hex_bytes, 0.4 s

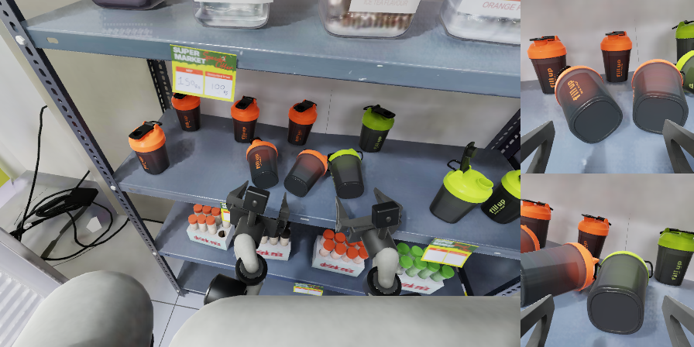R 229 458 372, -17 -13 98, 98 -16 15, 88. L 17 458 387, 30 -4 95, 95 10 -29, 89. Base. Camera 532, 1 72 70, 100 -1 0

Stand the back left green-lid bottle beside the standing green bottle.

8008008008008008000028008008008008008000008118FF854
